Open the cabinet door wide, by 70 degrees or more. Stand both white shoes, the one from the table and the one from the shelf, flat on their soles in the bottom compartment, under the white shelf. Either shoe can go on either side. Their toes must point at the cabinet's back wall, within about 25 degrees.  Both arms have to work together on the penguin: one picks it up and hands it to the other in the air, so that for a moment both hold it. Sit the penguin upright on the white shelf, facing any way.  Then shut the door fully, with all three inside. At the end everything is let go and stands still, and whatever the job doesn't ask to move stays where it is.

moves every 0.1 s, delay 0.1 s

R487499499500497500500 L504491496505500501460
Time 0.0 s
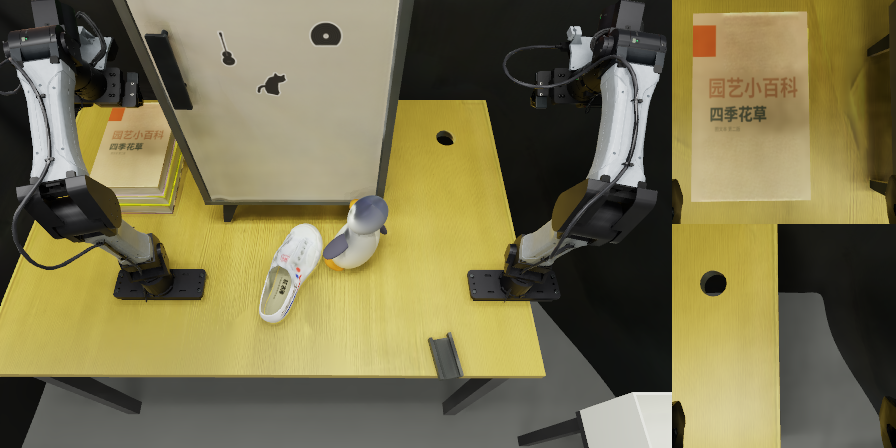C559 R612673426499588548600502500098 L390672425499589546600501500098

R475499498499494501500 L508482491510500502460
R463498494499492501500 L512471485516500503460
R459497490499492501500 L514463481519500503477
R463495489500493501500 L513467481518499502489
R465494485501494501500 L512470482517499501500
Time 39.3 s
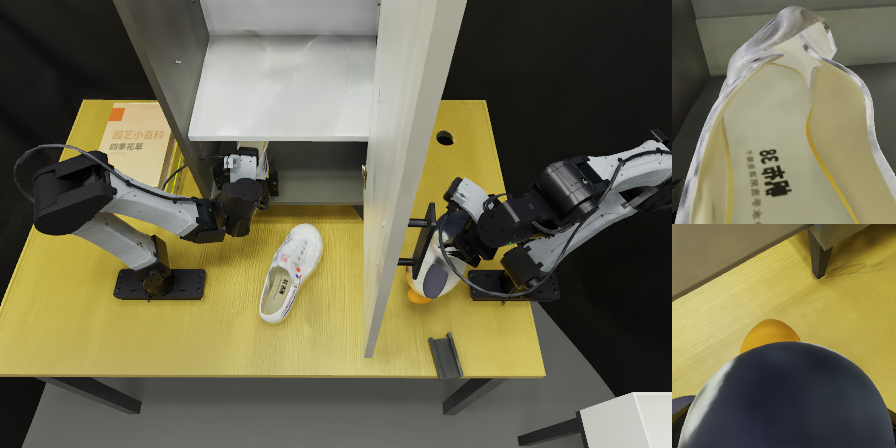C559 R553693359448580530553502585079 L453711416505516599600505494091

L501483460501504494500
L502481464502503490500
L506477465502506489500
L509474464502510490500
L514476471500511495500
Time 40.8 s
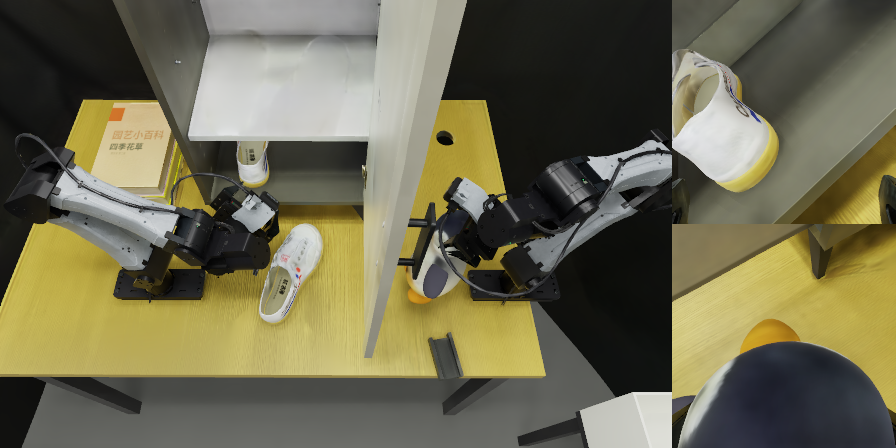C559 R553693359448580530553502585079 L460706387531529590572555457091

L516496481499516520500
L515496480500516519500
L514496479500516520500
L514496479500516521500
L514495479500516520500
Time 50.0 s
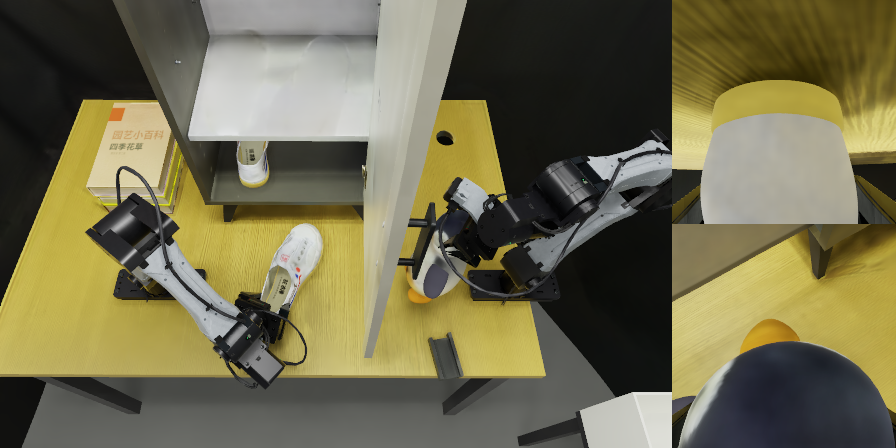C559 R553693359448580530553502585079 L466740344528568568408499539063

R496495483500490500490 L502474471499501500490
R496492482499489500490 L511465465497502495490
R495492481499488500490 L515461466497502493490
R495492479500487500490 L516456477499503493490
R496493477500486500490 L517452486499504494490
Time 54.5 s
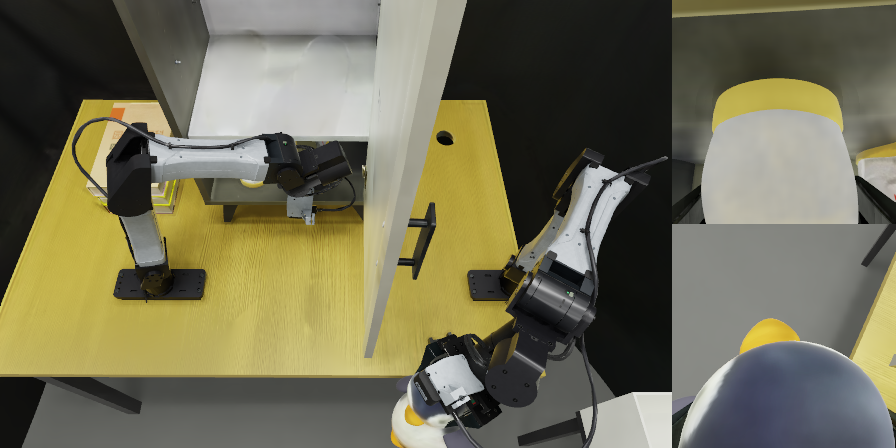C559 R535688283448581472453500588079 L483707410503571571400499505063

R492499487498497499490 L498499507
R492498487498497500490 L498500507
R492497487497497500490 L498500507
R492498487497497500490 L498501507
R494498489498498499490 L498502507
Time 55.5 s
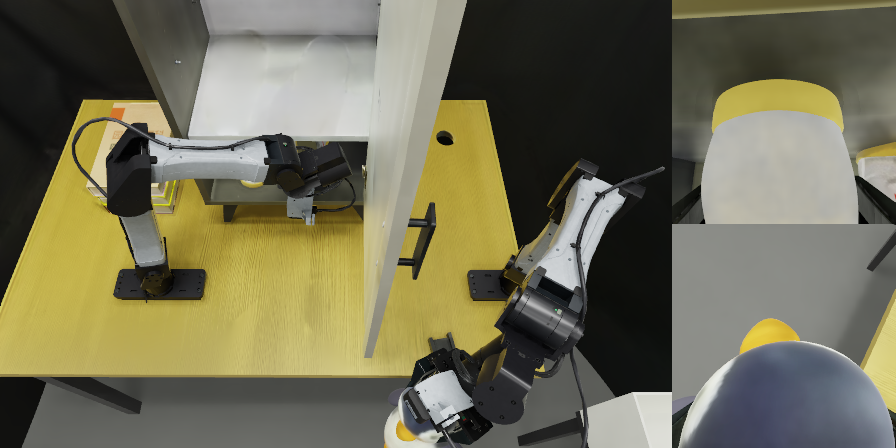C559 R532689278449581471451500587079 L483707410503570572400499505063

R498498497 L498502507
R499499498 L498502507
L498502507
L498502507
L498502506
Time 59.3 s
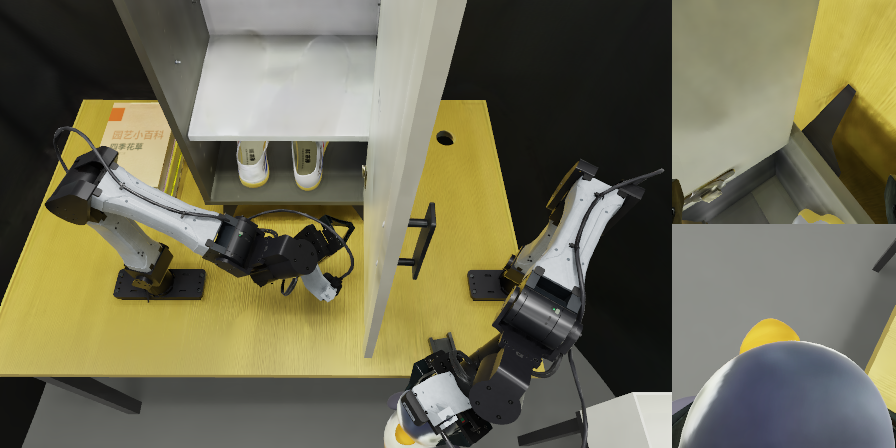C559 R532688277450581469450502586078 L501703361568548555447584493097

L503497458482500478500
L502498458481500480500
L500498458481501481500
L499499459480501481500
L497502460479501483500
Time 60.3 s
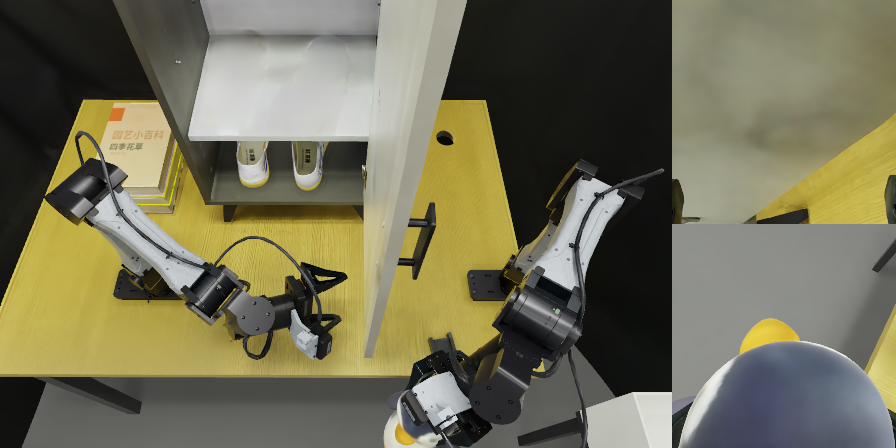C559 R532688277450581469450502586078 L502699328591527531491587451097

L497504462477504489500
L497505463477505490500
L499505463476505490500
L499504463476506491500
L500505463476507492500
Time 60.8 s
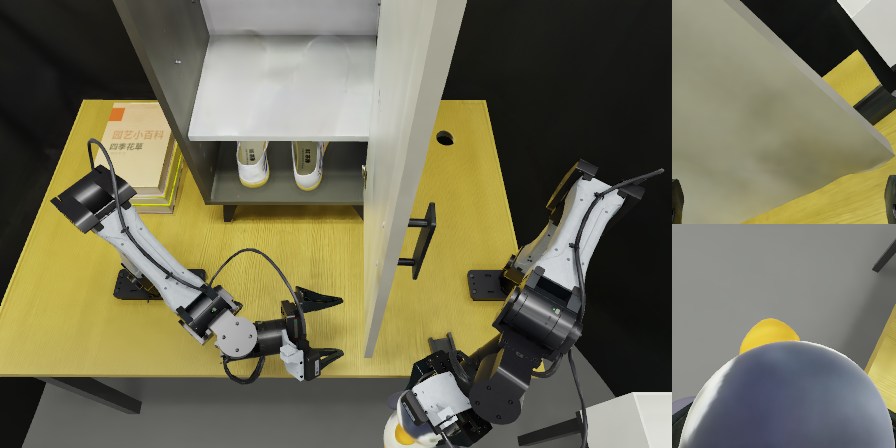C559 R532688277450581469450502586078 L502697314597517519502569428097

L501504462476508492500
L502503461476509492500
L503502459476510492500
L504500458475511492500
L505498457475512492500
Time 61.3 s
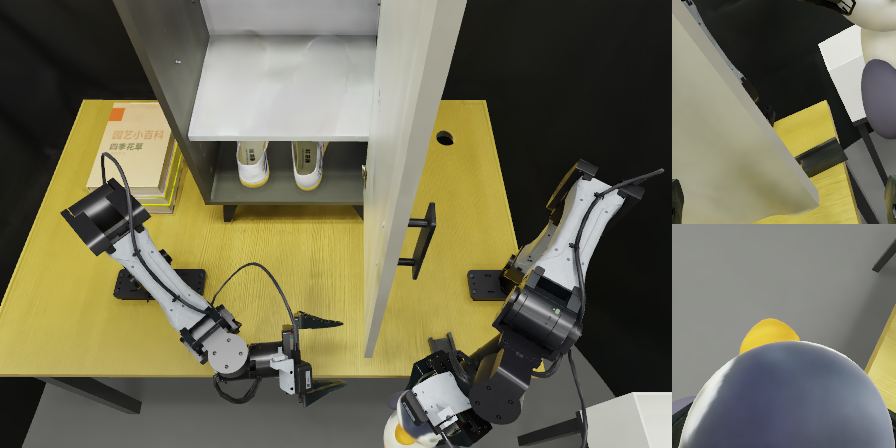C559 R532688277450581469450502586078 L502698302599508510505545411097

L505494456475513492500
L505493456475513492500
L505493456474514492500
L505494455475514492500
L517495458478513494500
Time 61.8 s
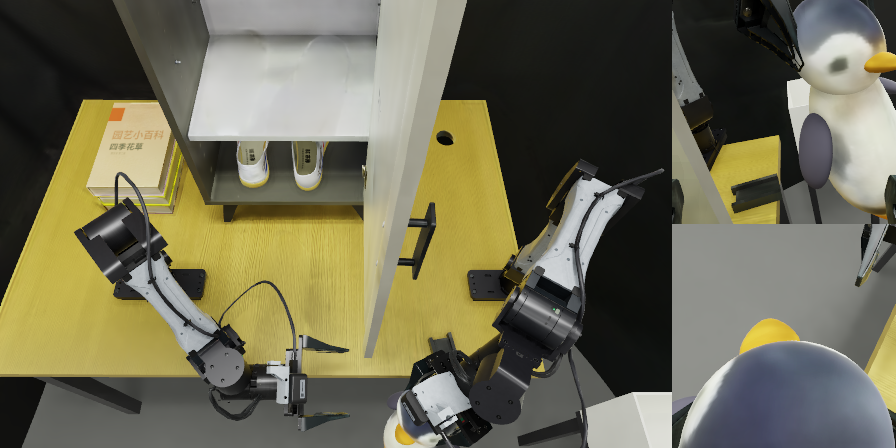C559 R532688277450581469450502586078 L504697291600498499499516401097

L528495461482513495500
L527494468486511496500
L532495477490509497500
L538495482494507498500
L537496485496506499500
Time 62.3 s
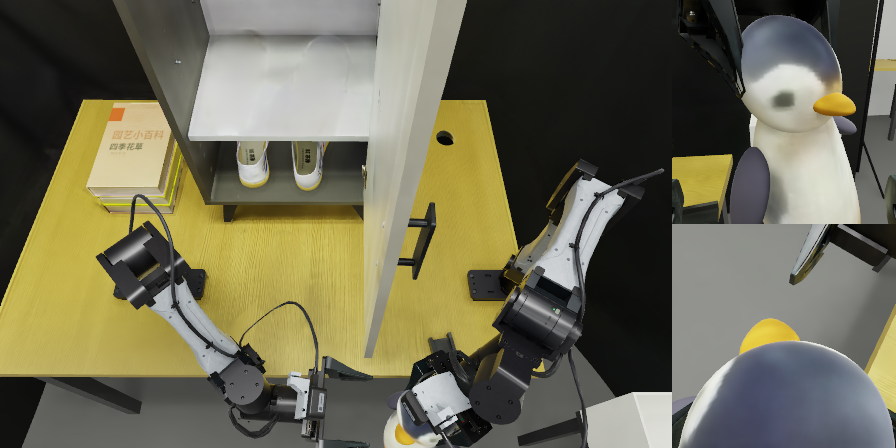C559 R532688277450581469450502586078 L514696281599492492491498400097

L535499485498506499500
L531499484498506499500
L528499484498506500500
L519500486498505500500
L516498487498505499500
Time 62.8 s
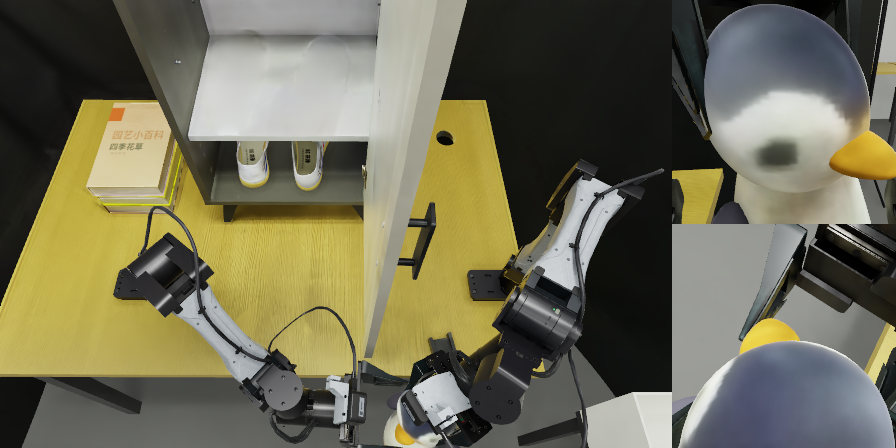C559 R532688277450581469450502586078 L527696279599492491491497400097

L515499488498505499500
L516501489499505500500
L515501490499505500500
L513500489499505500500
L512500489499505500500
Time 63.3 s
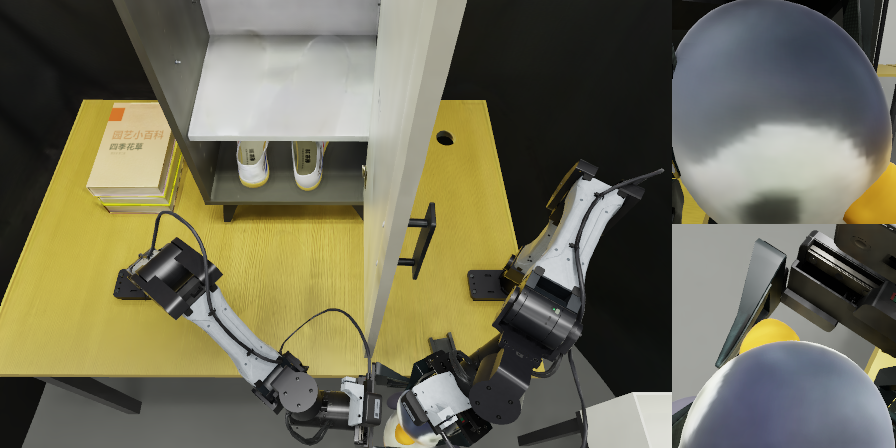C559 R532688277450581469450502586078 L533696278599491491490497401097

L511501489499504500500
L511501490499504500500
L508502490499504500500
L506501491499504500500
L504500491499504500500
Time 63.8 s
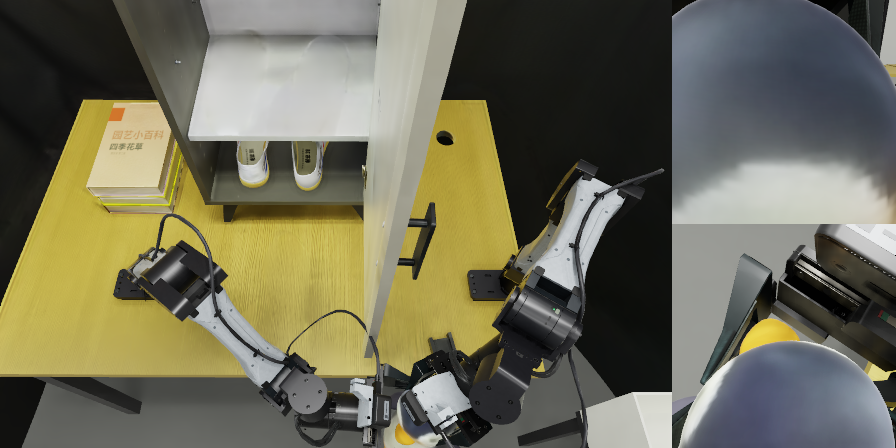C559 R532688277450581469450502586078 L536696278599491491490497401097

L504500491499504500500
L504500491498504500500
L504500491498504500500
L502501493499504500500
L501502495
L501501497
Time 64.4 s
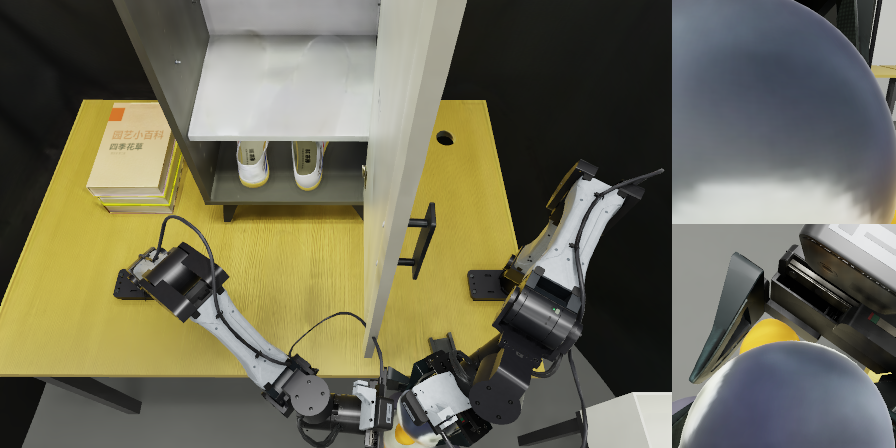C559 R532688277450581469450502586078 L536696276599491488487496401097

hold
hold
hold
hold
L500500501500499500460
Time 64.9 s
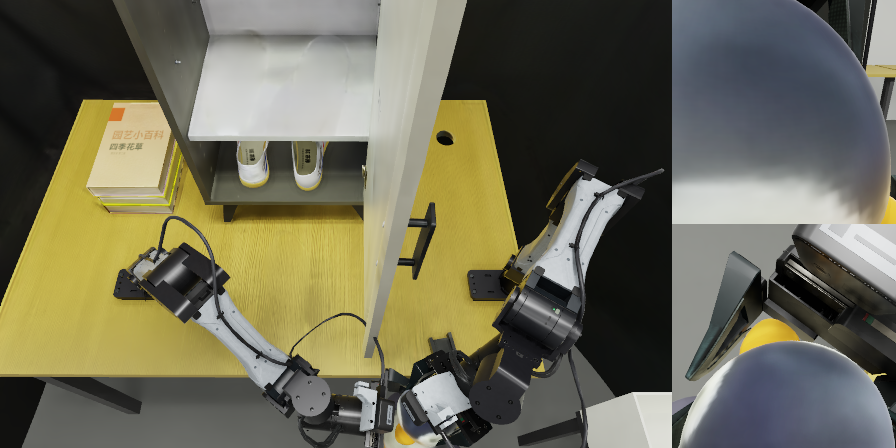C559 R532688277450581469450502586078 L537696275599491486486496401097

L500500501500499500460
R500501502 L499500497500501500460
R497500503502500503490 L498501499497500500460
R497500503502500503490 L498502501497499501460
R497500504502500503490 L498502502497498501460
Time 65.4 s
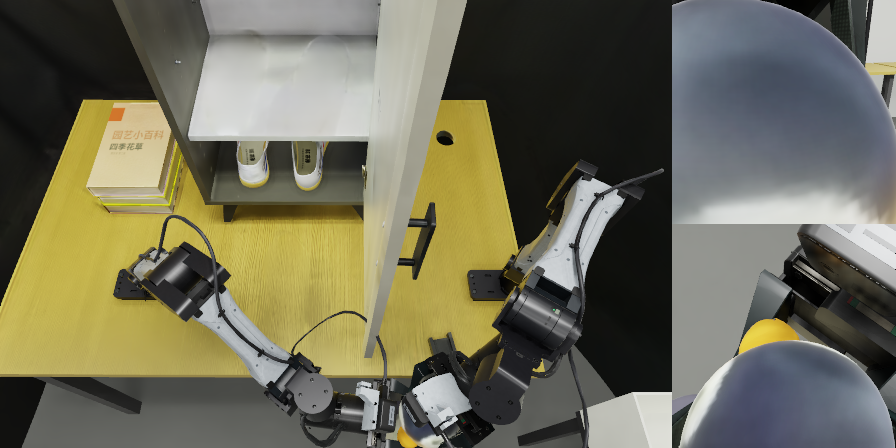C559 R532689276451581467449504586078 L537695275598491485485499401062

R497500504502500503490 L499502502497498501460
R498500504502500502490 L499502502497498501460
R498500504 L499502503497498501490
R498499504 L499502503
R498499504 L499502502
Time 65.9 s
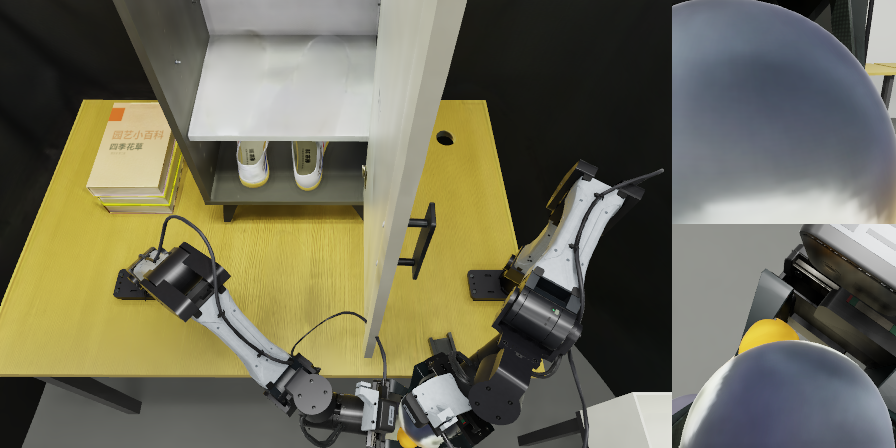C559 R532689276451581467449504586078 L537695275599491485485498401061

R498499503 L499501502
R498499503 L500501502
R498498503 L500501502
R498498503 L500501502
R498498503 L500501502
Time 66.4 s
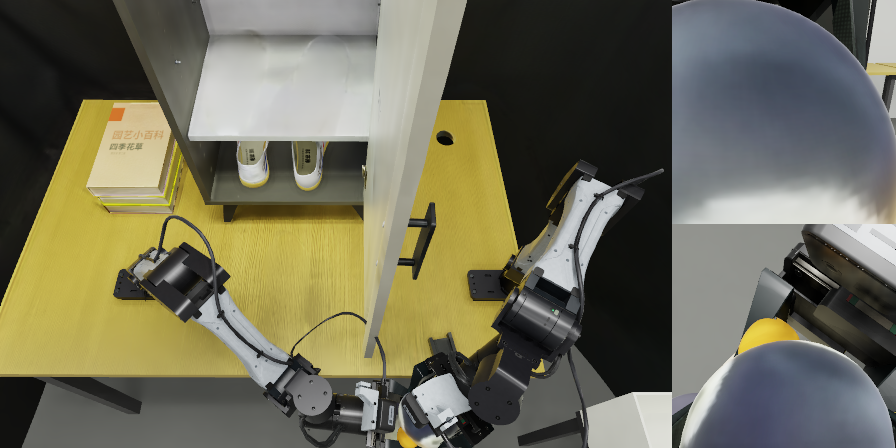C559 R532689276451581467448504586078 L537696275599491486486497401061

R498498503
R498498503 L500501502
R498498503
R498498502
R498498502
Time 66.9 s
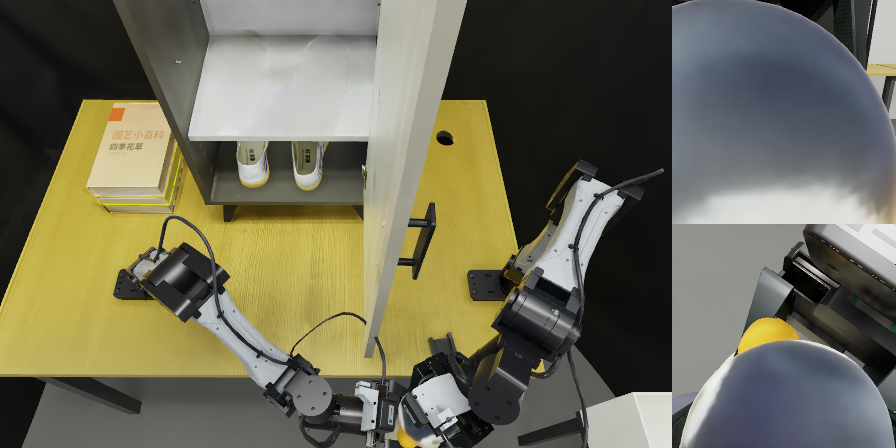C559 R532689276451581467449504586078 L537696275599491487486496401060

R498498502
R498498502
R498498502500501502521
R498498502500501502521
R499498501500501501517
R508504491495498494500 L500496493508504498490
R511508486493497491500 L500493490510505498490
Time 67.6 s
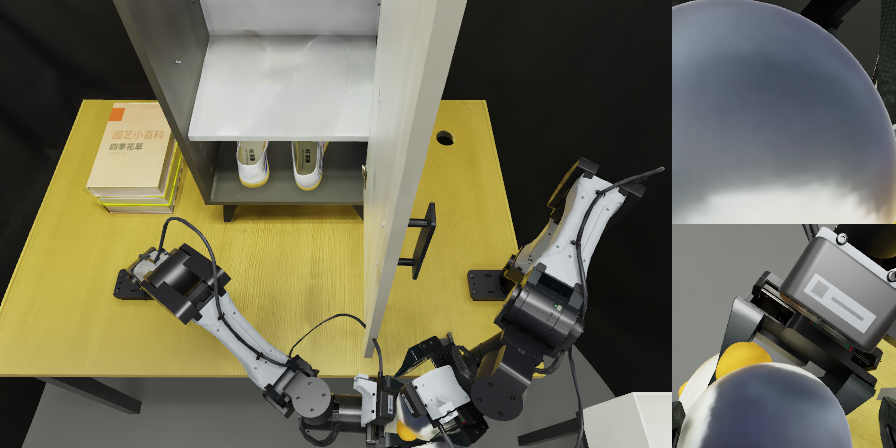C559 R529686281442578475452492588097 L537698278599492493492486401060

R512509486493496490500 L500493490510506498490
R520503490492496493500 L500493490510505498490
R528496495492495497500 L500493491509505498490
R538489503491495500500 L489493493507503498490
R544484510491496503500 L479493493505503498490
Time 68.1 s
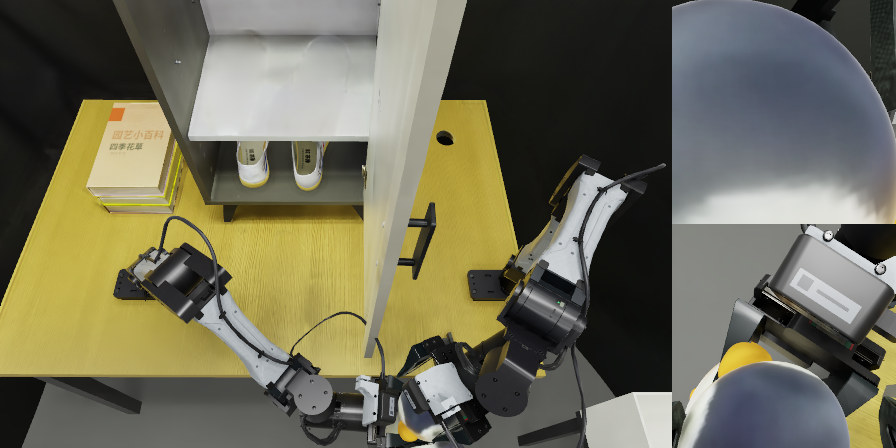C559 R531685281441576472453496588097 L537698278599492490489492401060

R540486509492497503500 L474493494503502499490
R532495504494498500500 L466484500
R525504500497499497500 L460472507497497496490
R523510499499499495500 L457468511496496495490
R524510500499498494500 L456470514496495496490
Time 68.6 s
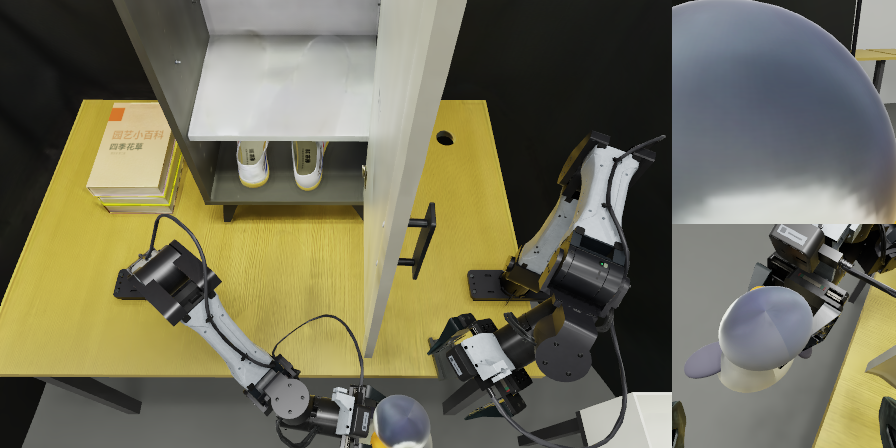C559 R541678287434568469456498590097 L525702274598495482482498402060

R524508501498498494500 L457474518497494497490
R524506501498498494500 L459476521497493498490
R524507501498498494500 L462469524497493497490
R524508500498499495500 L464463525496493497490
R524508501498499495500 L465458527496493497490
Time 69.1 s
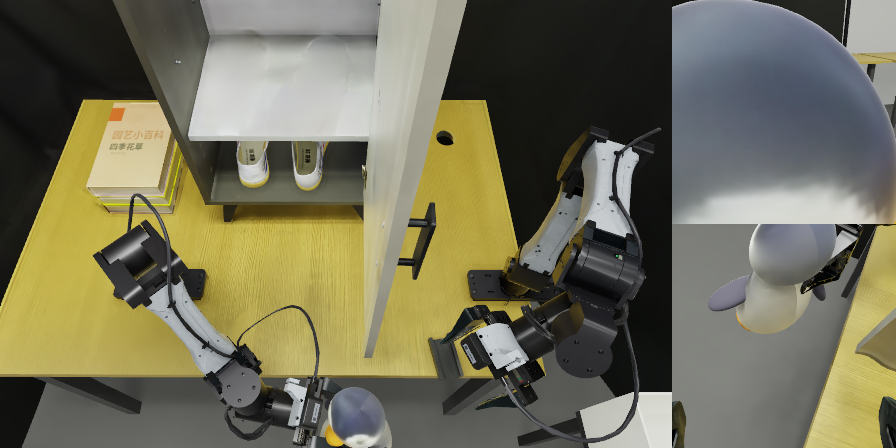C559 R546677290432568472460498591097 L509697276598494480480499402060

R520509499499498494500 L475466523496494498490
R518509500498498494500 L478468523497494499490
R518509501498498494500 L478470525498494500490
R519508504498498495500 L473464527498495499490
R517508501499498495500 L479466523497495498490
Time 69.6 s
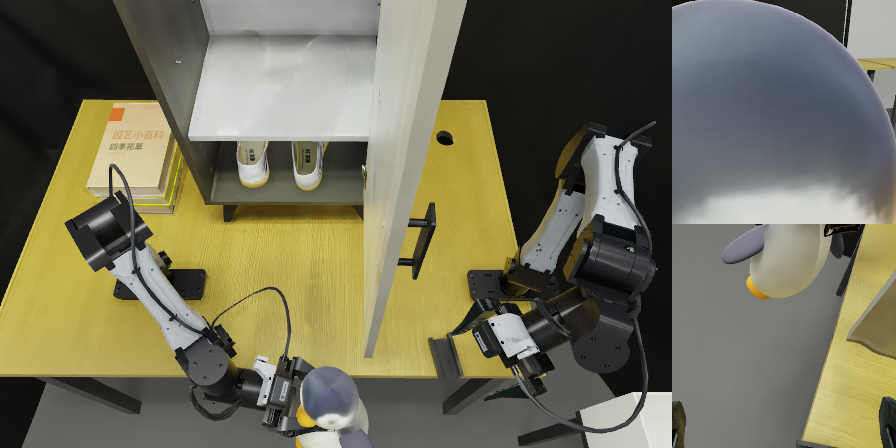C559 R549676294430567473464499593097 L499686282598493480480498402060

R517509501499498495500 L479468526497495498490
R517510502499498494500 L476474528498495500490
R518509504499499494500 L471472532498495500490
R517509501499498494500 L478472526497495498490
R515509500498498495500 L480473530497494498490
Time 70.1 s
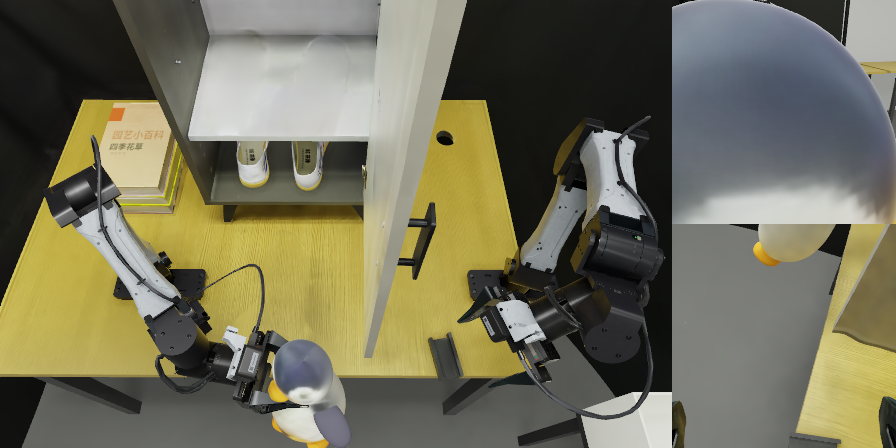C559 R551675298428566476467499595097 L490674289598492479479497402060

R514510502498498495500 L480480534499494500490
R515510505499498495500 L477477539499494500490
R514510501499497494500 L483477532497494499490
R510511500499497494500 L488477535497492499490
R507513501499497494500 L493481539499490500490
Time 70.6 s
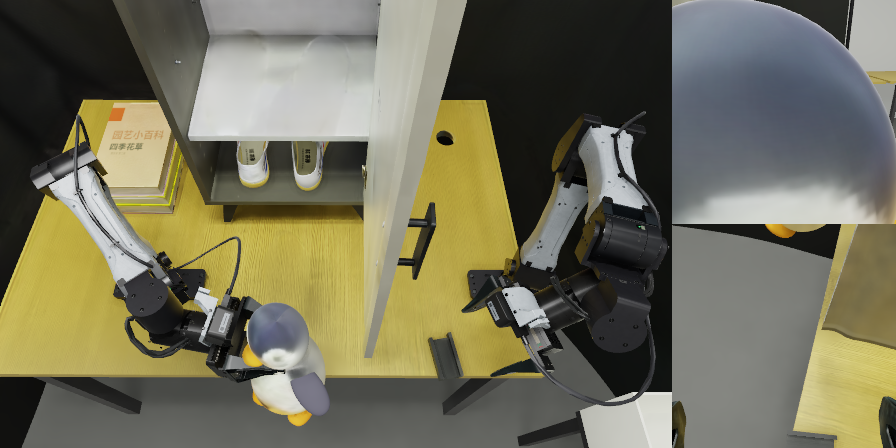C559 R552674301426564477471501596097 L482664298598491480479497402060

R505514503499498494500 L493475545498489499490
R505512500499497494500 L496476539496489498490
R503512500499497494500 L500473538496489498490
R502513501498497494500 L504471540497487499490
R502513503498497494500 L505462547496486498490
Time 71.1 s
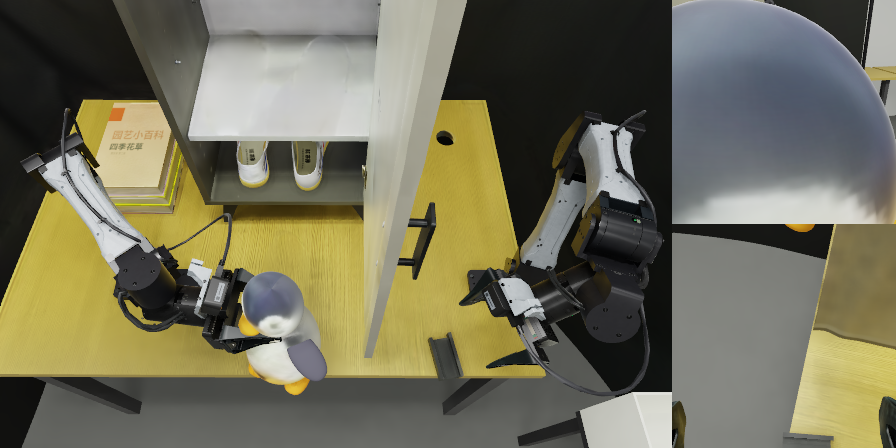C559 R551674305425562478474503597097 L482661308599494487487499401060

R505513499499495494500 L501462538494489495490
R505513497500495493500 L499462538494489495490
R503514497500494493500 L500465538496489497490
R502514498499495493500 L502461544496487497490
R505514496499493493500 L499464536495489495490
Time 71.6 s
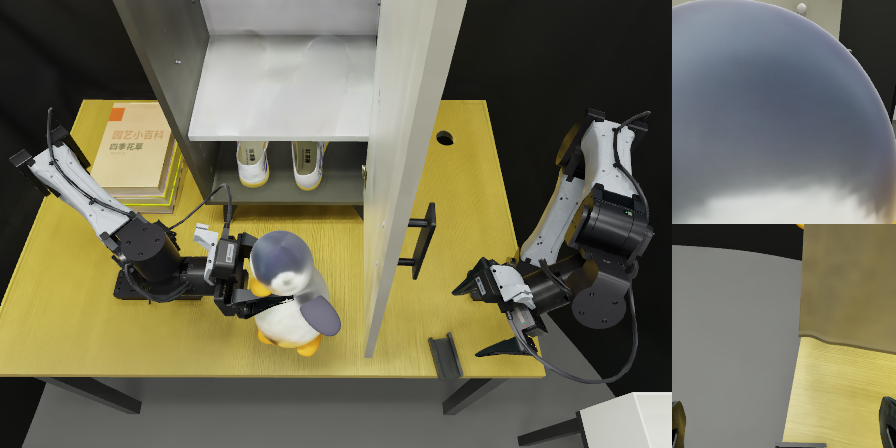C559 R548674309423561480478505598097 L485652321600495499499500400060

R504514494499493494500 L495464536495490495490
R502514494499493494500 L494467539497489497490
R501515496499493494500 L493462546497487496490
R504514494500492493500 L492465536496490495490
R504514493500492493500 L489466536496490495490
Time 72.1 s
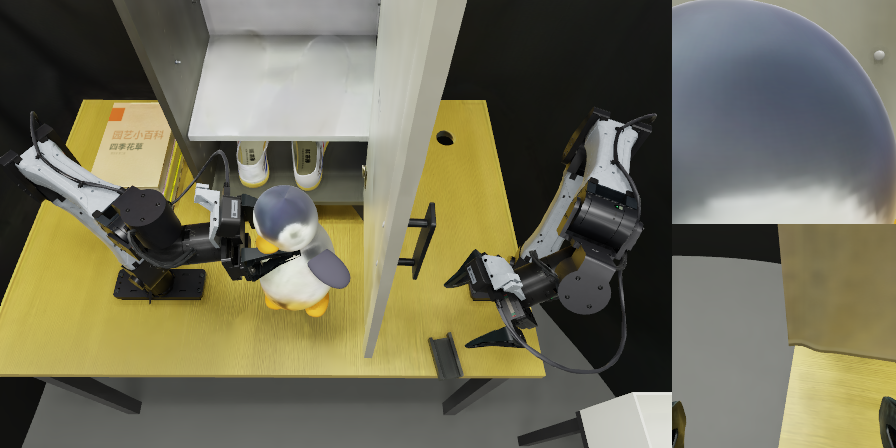C559 R546674312421559481481507598097 L486643333599494511511499401060

R502514493499492494500 L488468538497489497490
R500514494498492494500 L486465545497487496490
R503514493499491494500 L486467536496490495490
R503513492499491494500 L484468537496490495490
R502513492499491495500 L484470539497489496490
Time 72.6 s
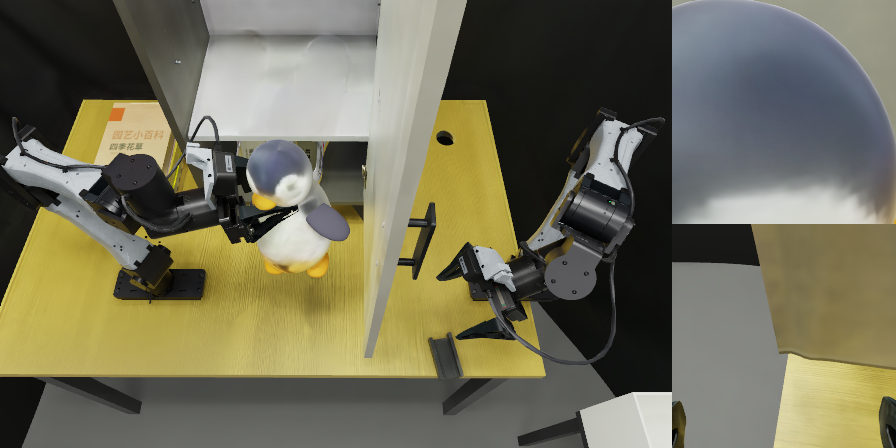C559 R543674315420557481482508598097 L484634346598493521521499402060

R501513493499492495500 L484469545497486496490
R503513491499491495500 L485472534496489495490
R503512491499491495500 L487475536497488495490
R501512492499491495500 L489478541497486496490
R500512494499491496500 L490477548497484496490
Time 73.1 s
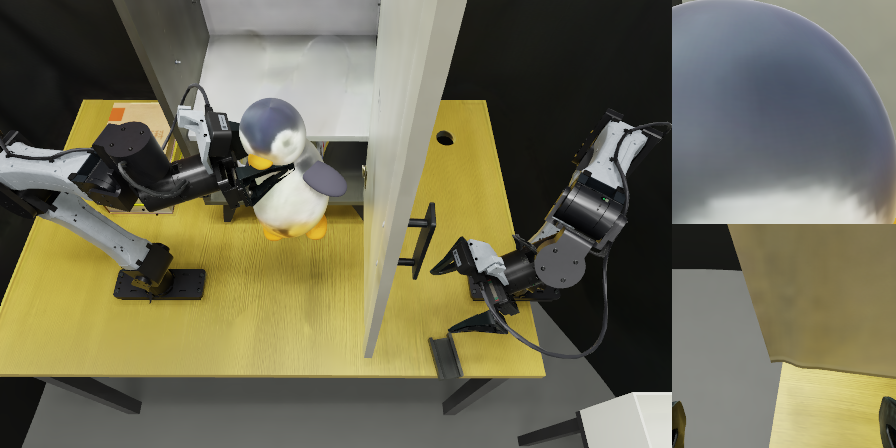C559 R540673318419555482483508598097 L482628359594493534534499406060

R500512494499491497500 L495480548497484496490
R500512493499490497500 L500485548498484496490
R499511493499490497500 L503489545498485497490
R499511493499490497500 L503490544498486497490
R500511493499490497500 L501488545498486495490
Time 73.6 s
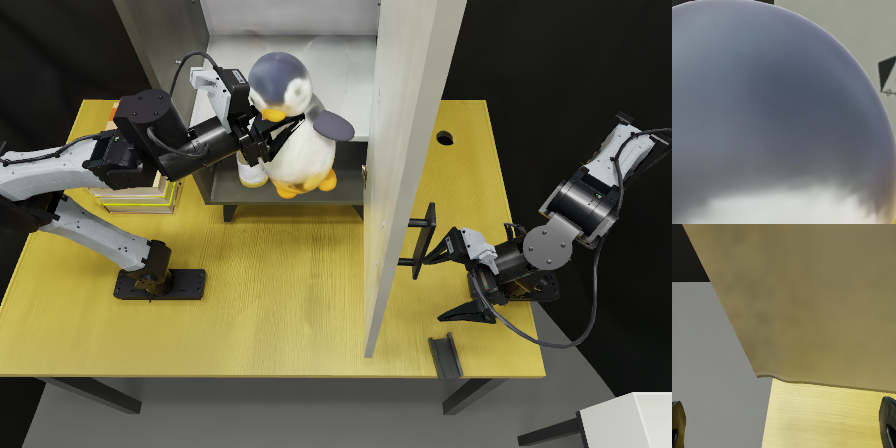C559 R537673323416551483485508599097 L485625377585493552552499415060

R500511492499490497500 L499487543498487494490
R500510492499490498500 L497488544499487495490
R500510492500490498500 L496489545499487495490
R500510492500489498500 L494488544499487495490
R499509492500489499500 L492489543499487495490
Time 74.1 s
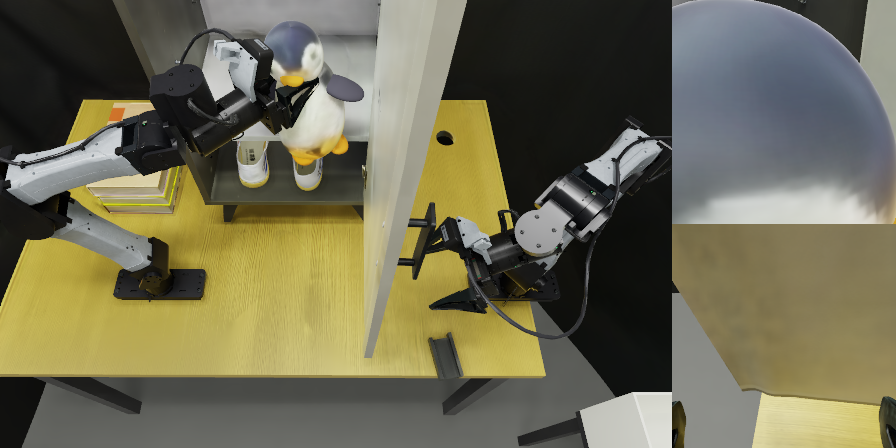C559 R534672327413548485487507599097 L488625395576494565565499424060

R498509492500489499500 L490489544499487495490
R499509491500489499500 L489489543499488495490
R499509491500489499500 L487490542500488494490
R500509490500489499500 L486490538500489494490
R501509490500489499500 L485490534500490495490
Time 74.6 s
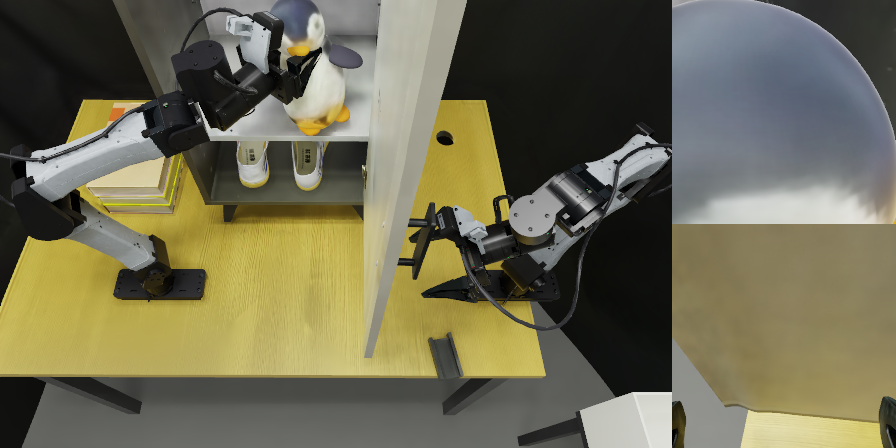C559 R531671332411543487488505599097 L488627413566494575575499434060

R501509488500489499500 L486490528500491495490
R500508489500490499500 L488492520501493495490
R499508490501490499500 L489495514501495494490
R499509490501490499500 L489499511500495495490
R500509488500489499500 L491506509499495497490
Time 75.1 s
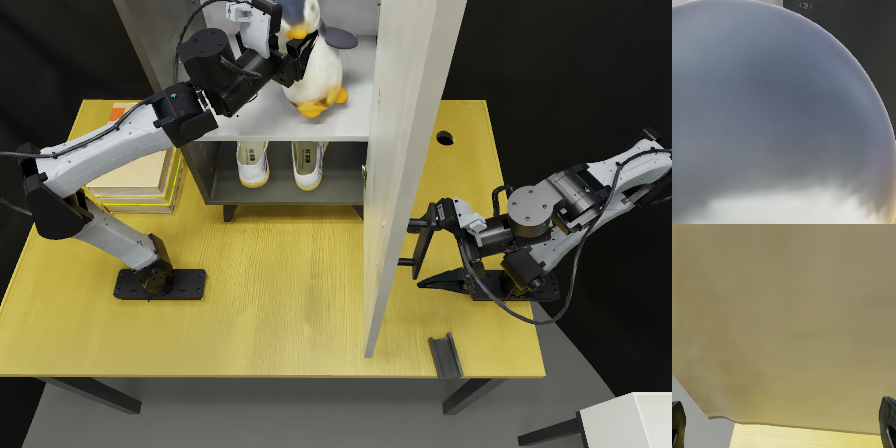C559 R530669336408539490490503599097 L486626421561491579579497439060

R500509488500489499500 L492509507498496499490
R500508488500489499500 L492508506499496498490
R500508488500489499500 L491508505499496498490
R499508488500489500500 L491508504499496498490
R500509486500489499500 L489504503499496497490
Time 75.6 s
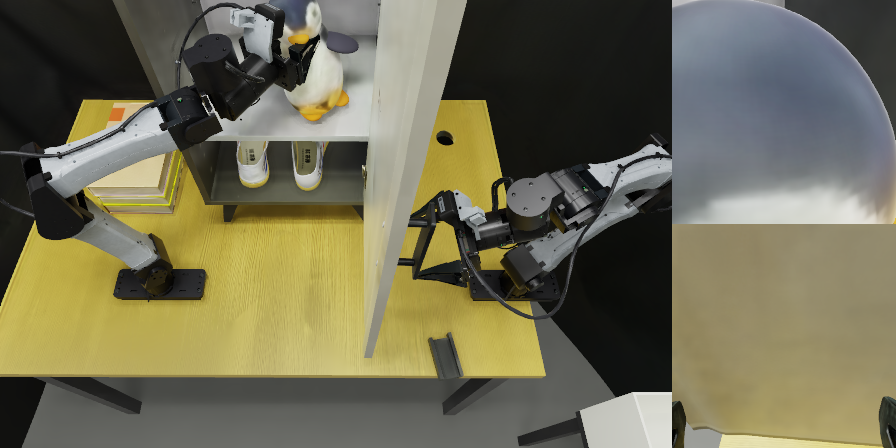C559 R529668339407535492491501600097 L487630423561492579579498439060

R501510483500488497500 L489501503499496497490
R501509481499488497500 L489501503499496498490
R501510481499488496500 L489501503499496498490
R501510481499489496500 L489501504499496498490
R501510481499489496500 L489501504499496498490
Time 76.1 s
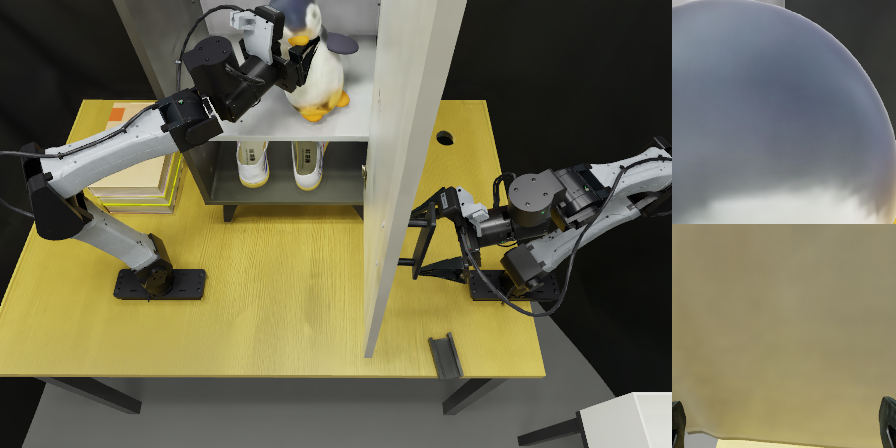C559 R529668340406533491491500600097 L487630422561491579579497439060

R501510483499490497500 L491501503499496499490
R500508485499491497500 L493501503499496499490
R500505488499493498500 L495500503499497500490
R500502492499495499500 L496501502
R501500496 L497500502
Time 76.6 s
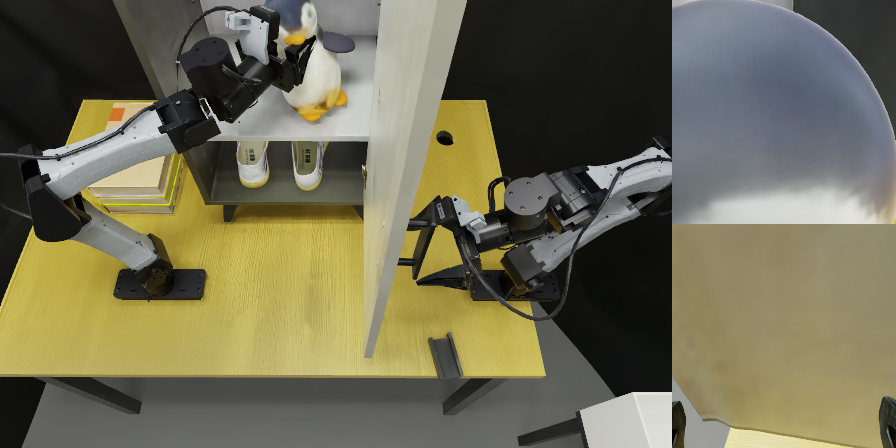C559 R529670336408535484483500599097 L485630423559491580580495440060

L498500501
hold
hold
hold
hold
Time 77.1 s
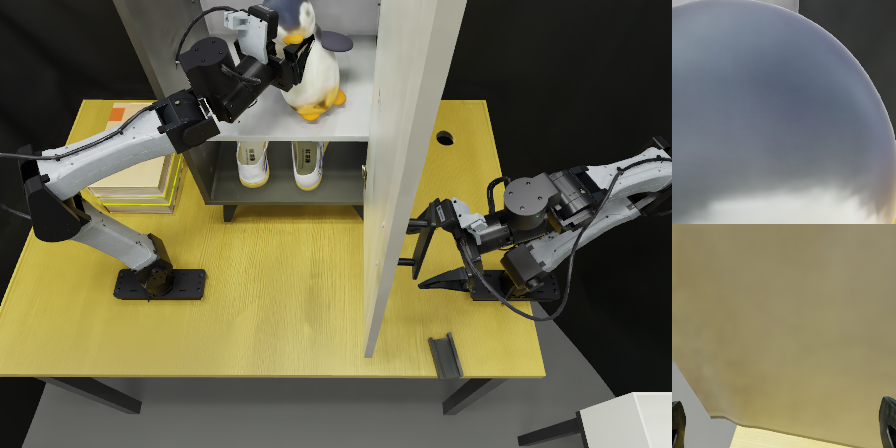C559 R530670335408536481480501598097 L484630423558491581581495441060

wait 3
R498499501500501500460 L500499500500500500535
R496499501500501500460 L500499500500500500535
R495499500499501500460 L501498500501500500526
R493500499500500500460 L502495500
R493501499500500499460 L497494493
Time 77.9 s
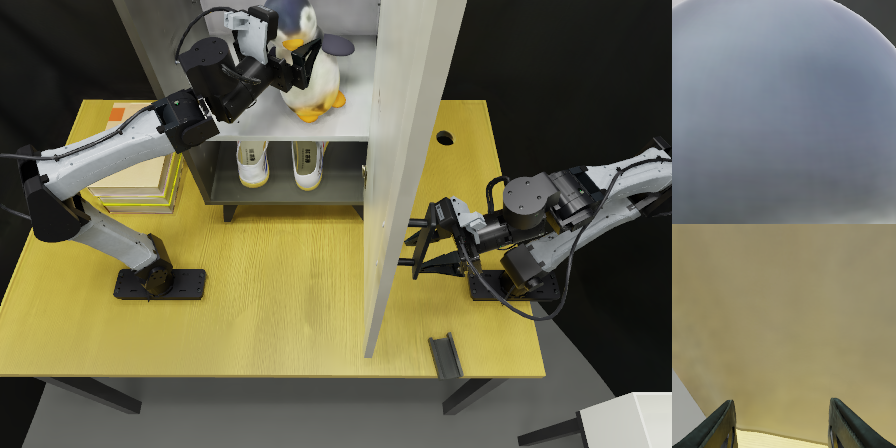C559 R529670335408535482481501598037 L484631423557492581581495442093

R493501499500500499473 L492494485
R492501498500499499489 L484493474
R491499498 L478496465
R493499497 L486502474
R494498497 L489507478
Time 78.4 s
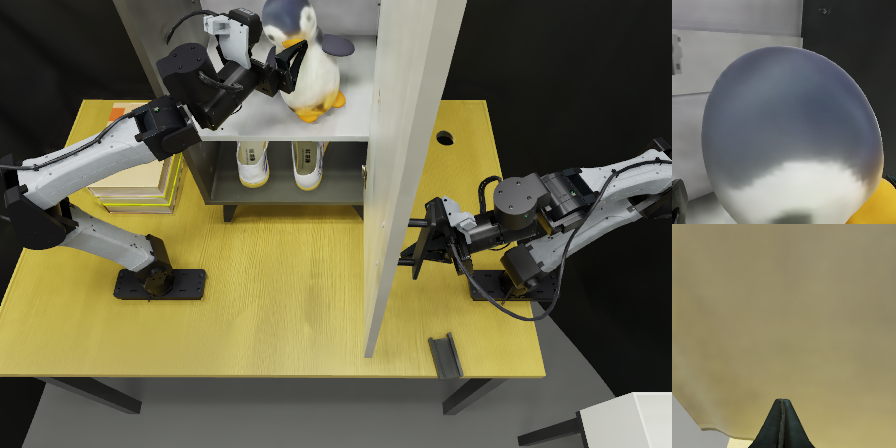C559 R526671336408536483483501598000 L477627416557489581581494442093

R494496497 L493512480498500503500
R493496498 L493513478498501503500
R495496497 L494508485
R496495497 L494508487
R497494498 L497511488500500503500
